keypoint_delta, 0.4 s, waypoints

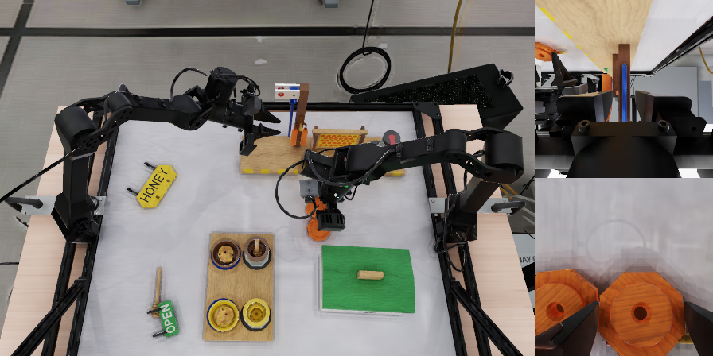R 136 969 378, -25 97 -2, -5 1 100, 56. L 29 887 561, 91 42 -1, 1 0 100, 29. Camera 1000, 1 90 43, 100 -1 0

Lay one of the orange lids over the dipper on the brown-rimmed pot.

R501469501499500507499500492 L500500500500500495500500504
